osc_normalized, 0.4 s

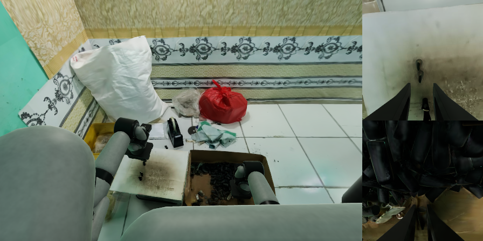R 381 -191 12, 5 -1 -100, -6 -100 0, 13. L 486 223 176, 22 -3 -98, -24 -97 -2, 26. Base. Camera 62 60 818, 70 0 -71, -1 -100 -1

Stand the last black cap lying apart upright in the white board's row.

[-0.009, -0.009, 0.007, -0.004, 0.012, -0.005, 0.83, 0.000, 0.000, 0.000, 0.000, 0.000, 0.000, 0.39, 0.000, 0.000, 0.000]
